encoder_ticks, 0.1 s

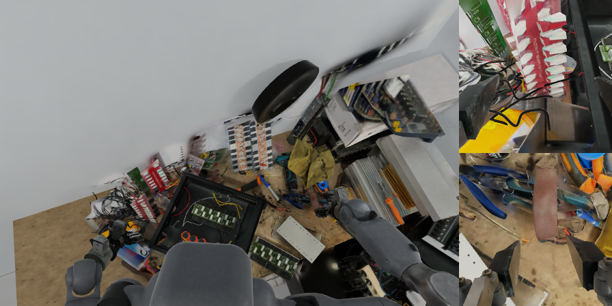R joints -121 -8 60 102 89 -37 2, 439 -414 95, 33 12 -94, 33 -94 0, 48. L joints 114 -73 -71 -137 -20 32 36, 301 333 188, 78 -21 -59, -27 -96 -2, 88. Camera 0 -32 1351, 48 2 -88, 8 -100 2
669,1952,2729,3208,3060,1625,2069,48,3345,1221,1241,491,1824,2409,2459,88

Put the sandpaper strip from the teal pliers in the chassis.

721,1917,2658,3194,3108,1647,2078,48,3345,1221,1241,491,1824,2409,2459,88
